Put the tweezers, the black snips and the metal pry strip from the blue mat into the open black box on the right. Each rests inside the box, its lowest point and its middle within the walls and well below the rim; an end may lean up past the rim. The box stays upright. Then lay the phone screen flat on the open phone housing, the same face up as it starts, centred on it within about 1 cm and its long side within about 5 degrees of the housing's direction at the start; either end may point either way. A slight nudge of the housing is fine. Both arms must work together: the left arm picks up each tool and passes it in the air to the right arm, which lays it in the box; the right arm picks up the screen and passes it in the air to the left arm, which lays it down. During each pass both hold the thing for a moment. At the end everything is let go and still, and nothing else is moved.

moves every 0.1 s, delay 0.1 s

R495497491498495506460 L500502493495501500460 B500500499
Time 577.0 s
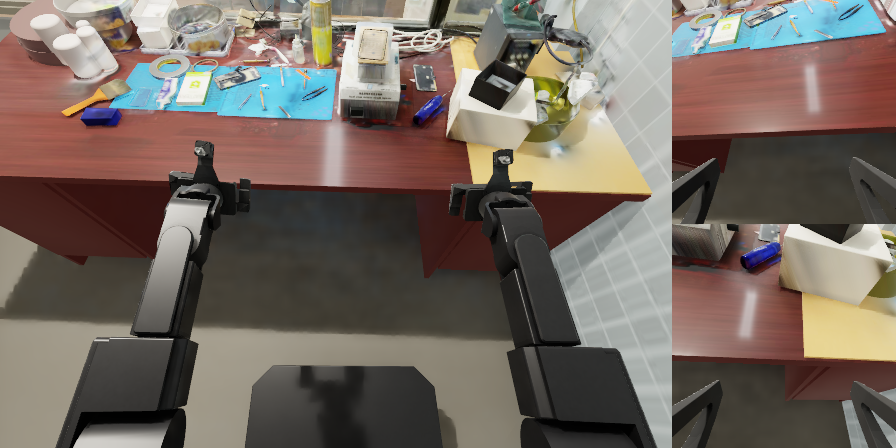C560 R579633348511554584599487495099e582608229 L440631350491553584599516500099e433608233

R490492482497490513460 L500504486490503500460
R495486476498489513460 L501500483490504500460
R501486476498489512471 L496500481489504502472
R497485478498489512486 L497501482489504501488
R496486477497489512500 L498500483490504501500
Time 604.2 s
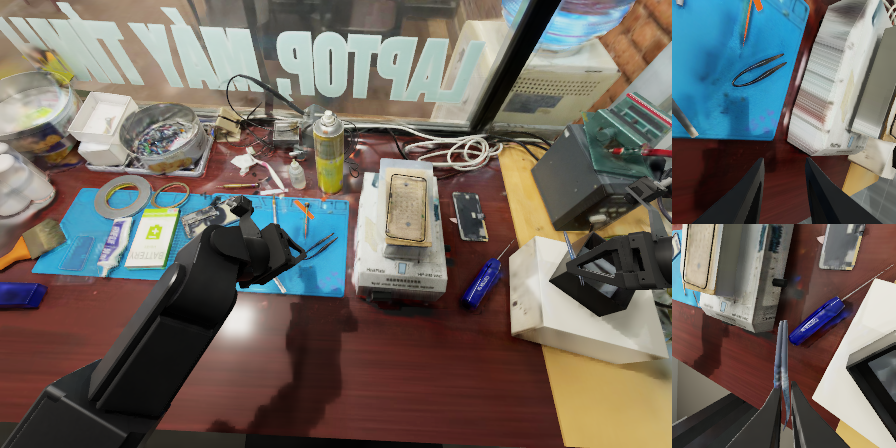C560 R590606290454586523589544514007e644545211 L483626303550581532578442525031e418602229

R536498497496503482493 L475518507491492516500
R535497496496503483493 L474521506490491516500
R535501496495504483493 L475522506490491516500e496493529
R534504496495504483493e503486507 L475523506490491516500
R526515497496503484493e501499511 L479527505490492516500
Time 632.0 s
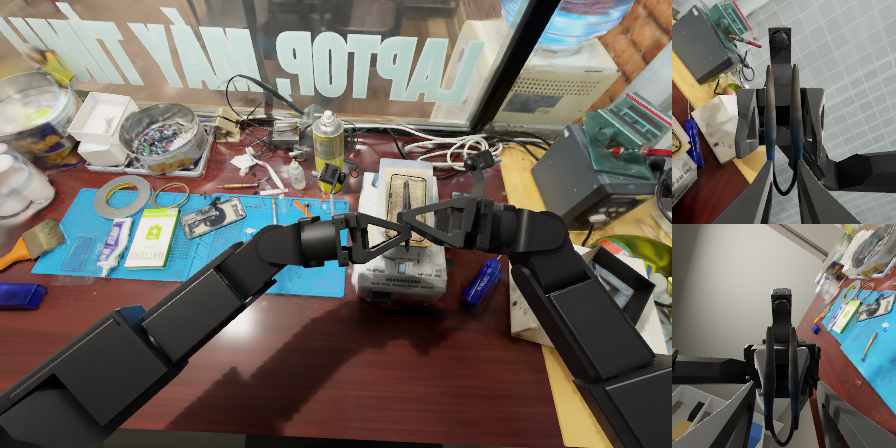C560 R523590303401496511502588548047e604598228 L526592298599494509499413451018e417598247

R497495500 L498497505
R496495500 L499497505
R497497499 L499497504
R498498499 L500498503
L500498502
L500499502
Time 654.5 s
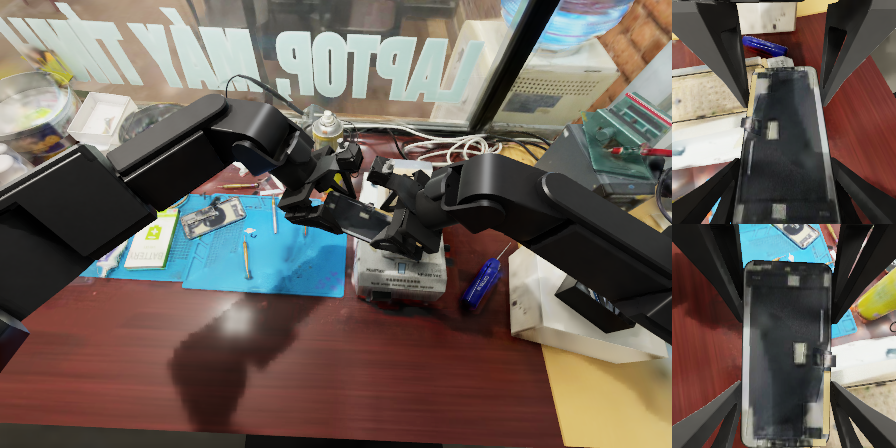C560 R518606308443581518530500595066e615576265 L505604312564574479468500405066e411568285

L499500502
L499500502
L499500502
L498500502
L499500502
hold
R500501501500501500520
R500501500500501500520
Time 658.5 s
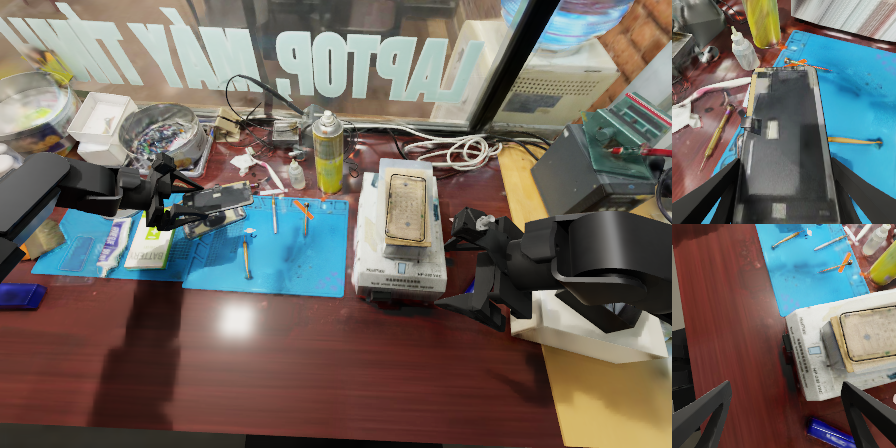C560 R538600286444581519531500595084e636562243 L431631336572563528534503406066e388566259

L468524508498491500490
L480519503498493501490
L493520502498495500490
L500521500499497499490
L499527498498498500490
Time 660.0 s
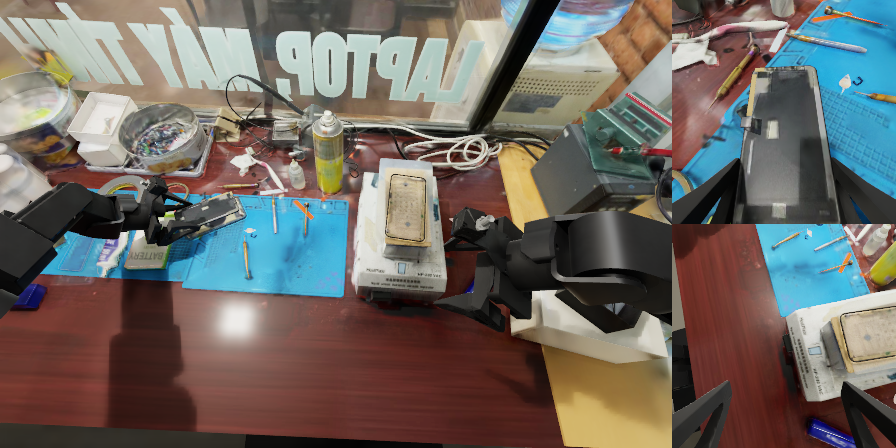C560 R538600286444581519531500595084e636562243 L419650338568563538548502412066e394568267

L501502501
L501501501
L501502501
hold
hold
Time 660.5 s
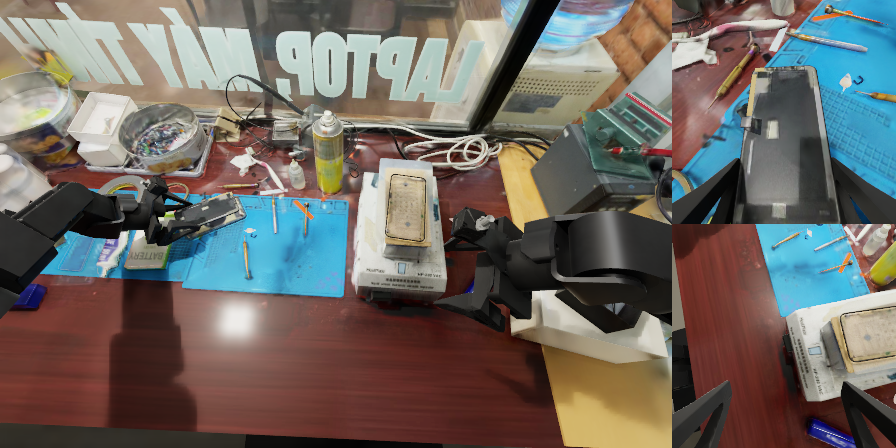C560 R538600286444581519531500595084e636562243 L419650339568563538547502412066e394568268

hold
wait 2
L501503501
L502505501
L502507500
L501508499
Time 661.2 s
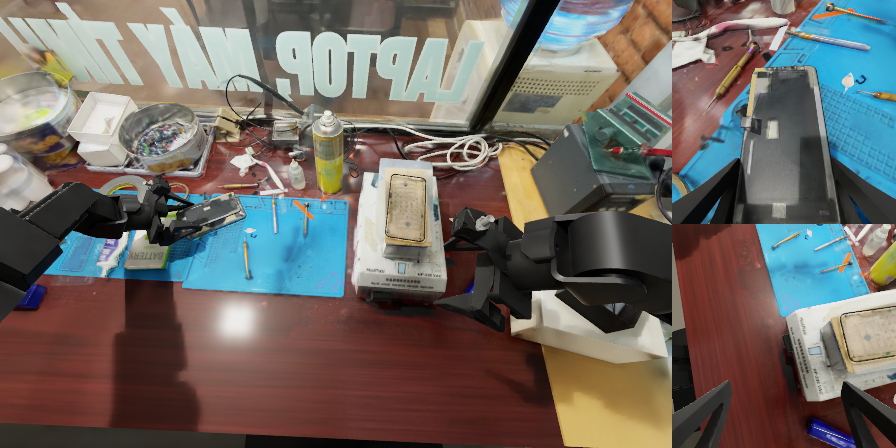C560 R538600286444581519531500595084e636562243 L420651339568563538547502412067e396568269

L499508500
L500508500
L500505500
L500503499
L498501499499500500515
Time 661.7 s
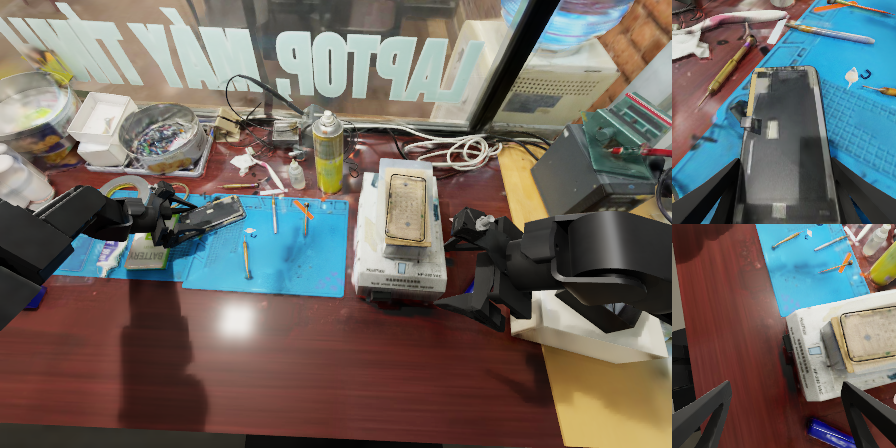C560 R538600286444581519531500595084e636562243 L420654339568563538547502412067e398569271

L499501499499500500515
L500500500500500500514
hold
hold
hold
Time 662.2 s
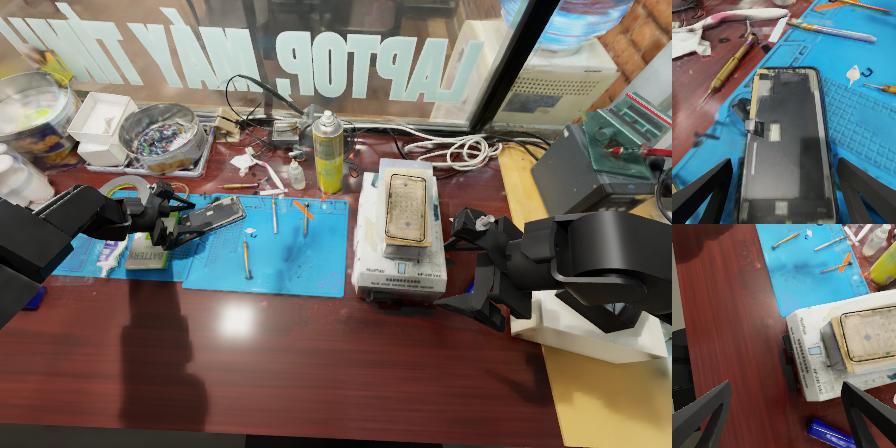C560 R538600286444581519531500595084e636562242 L419654339568563538547502412080e398569271

hold
R500501486 L498495499
R500501472 L496489497
R499500460 L494479497
R502499464 L489477495
R501499474 L492481496
R501499479 L496483497
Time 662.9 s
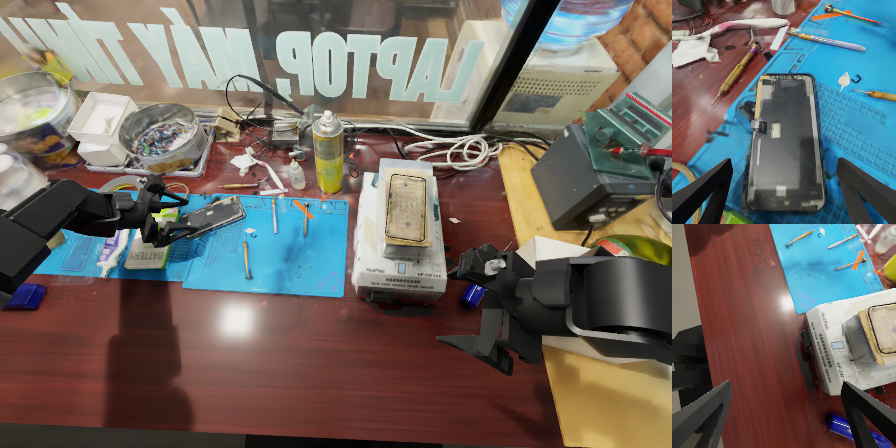C560 R537600274443580519531500595084e637561236 L417648338567564537548501412080e393567266

R502500481 L497484496
R502501480e503497486 L494484496
R502501484e502499488 L493487497
R502500493 L495490497
R501499499 L497491497
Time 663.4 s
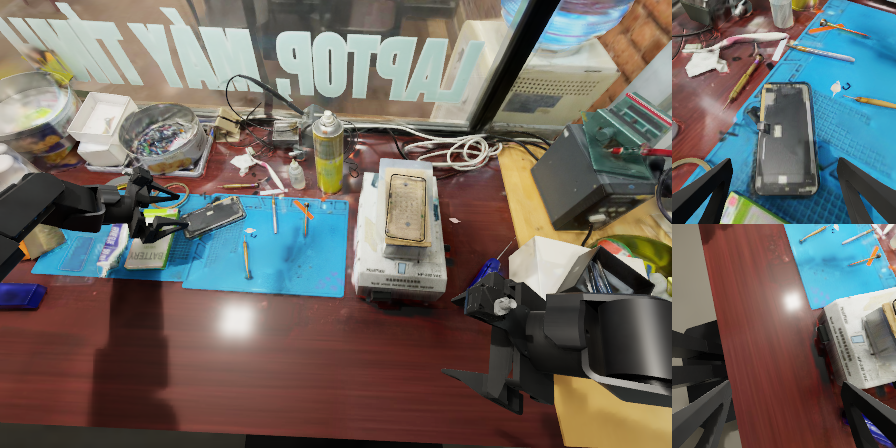C560 R537601265443580518531501595084e638560231 L416641337568564537547501412080e389565262

R502500501 L496491497
L495492497
L496491497
L497493497
L497496497
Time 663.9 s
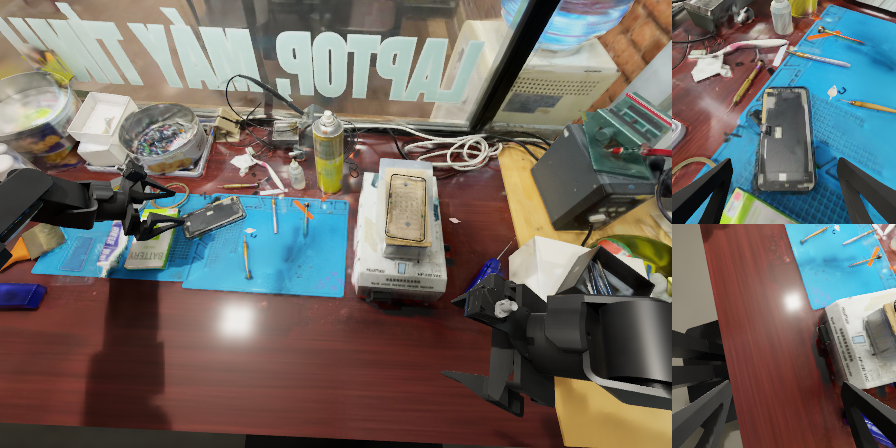C560 R537600265443580518531501595084e639560231 L415638337568563537547501412080e387564260

R502500501 L497499498
L498499498
L497499498
L497499498
L498500498
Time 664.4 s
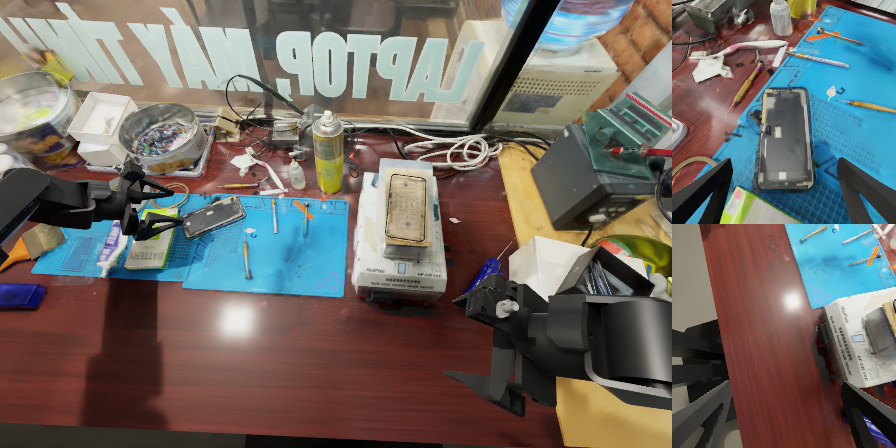C560 R537600265443580518531500595084e639560231 L415637337568563537547501412080e386564259

hold
hold
hold
hold
hold
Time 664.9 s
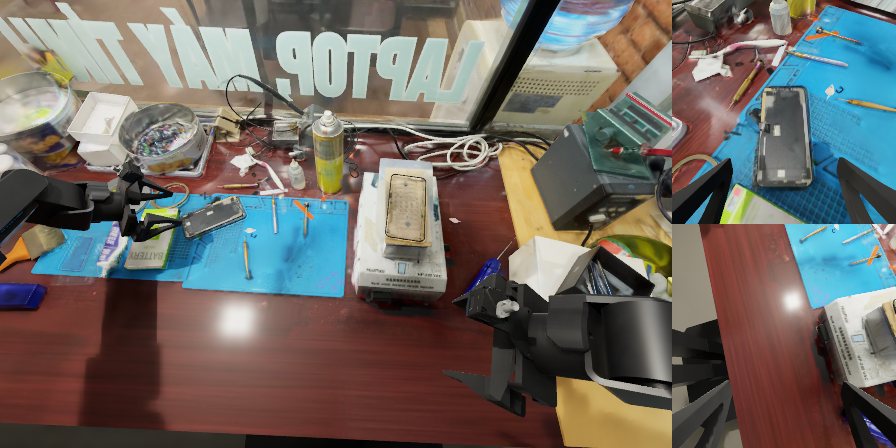C560 R537600265443580518531500595084e639560231 L415637336568563537547501412080e386564259

hold
hold
hold
hold
hold
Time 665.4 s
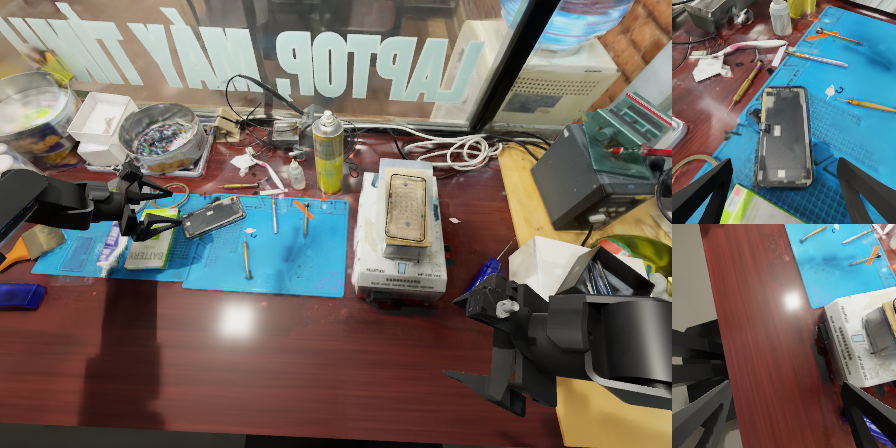C560 R537600265443580518531500595084e639560231 L415637336568563537547501412080e386564259

hold
hold
hold
hold
hold
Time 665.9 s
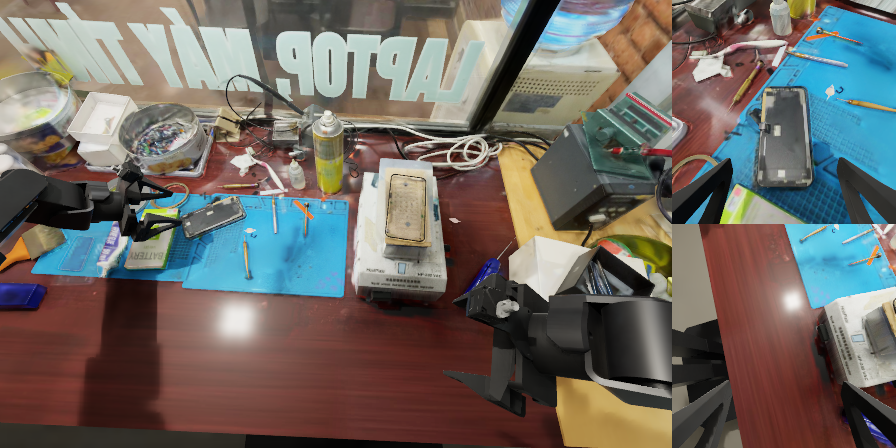C560 R537600265443580518531500595084e639560231 L415637336568563537547501412080e386564259

done
